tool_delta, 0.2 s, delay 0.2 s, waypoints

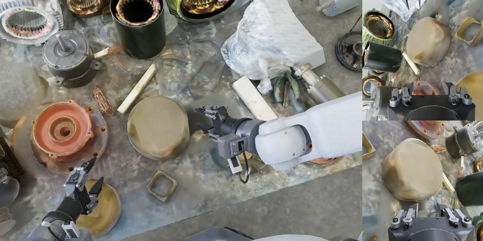R 47 890 345, -51 71 48, -19 -64 74, 40. L -205 875 200, 24 59 77, 18 75 -63, 61. Camera 1000, 0 94 35, 100 0 0

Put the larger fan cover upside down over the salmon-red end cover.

R501501500500500500501 L522459586483494494483
